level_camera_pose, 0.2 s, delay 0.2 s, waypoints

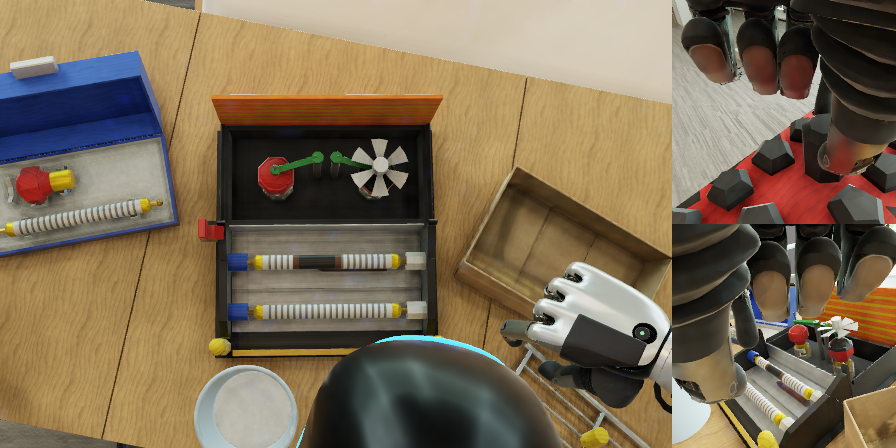R 182 673 0, -35 91 -21, 73 12 -67, 24, tips -11 -87 136, -12 -123 137, 0 -89 87, 13 -92 84, 29 -94 79. L -401 754 49, -2 99 12, -84 -8 53, 23, tips -7 86 142, -9 121 144, 3 86 87, 16 91 87, 32 92 84. Camera 879, 3 99 16, 100 -3 0
R545668250465591479573512433024t500500500i500500500m500500500r500500500l500500500 L400688262498599512416492553023t500500500i500500500m500500500r500500500l500500500

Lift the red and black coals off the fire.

R546668250465591479573512433022t500501500i500499500 L399690261498599510416493554034t499498501i499503501
